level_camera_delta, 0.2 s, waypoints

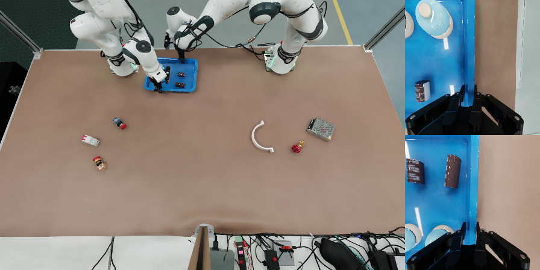R -288 1024 694, 1 100 0, -1 0 -100, 28. L -149 1022 925, 3 100 1, 5 -1 100, 26. Camera 1051, -2 94 35, 100 2 0

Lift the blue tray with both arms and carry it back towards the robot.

R502502499501504501516 L497504502499499503518
